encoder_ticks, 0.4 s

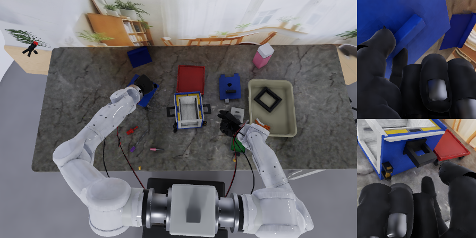R joints -95 -59 74 -107 96 36 -47, 441 -140 110, 87 50 -3, 13 -18 97, 18, tips -6 -130 209, 0 -149 196, -25 -123 111, 3 -113 108, 6 -116 93. L joints 47 -46 -25 -74 72 -9 -7, 562 235 64, -2 0 -100, 90 -43 -1, 9, tips 25 145 192, 31 157 180, -4 137 98, 19 125 96, 23 129 78. Camera -14 32 1277, 34 2 -94, 4 -100 0
966,1376,2891,828,3135,2455,1510,18,-6,-130,209,0,-149,196,-25,-123,111,3,-113,108,6,-116,93,2580,1527,1761,1206,2866,1941,1963,9,25,145,192,31,157,180,-4,137,98,19,125,96,23,129,78

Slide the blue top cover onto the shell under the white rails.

873,1369,2958,742,3228,2427,1474,21,-5,-131,208,1,-148,196,-25,-123,111,3,-113,108,6,-116,93,2588,1601,1759,1058,2864,1917,1947,0,25,145,192,31,157,180,-4,137,98,19,125,96,23,129,78
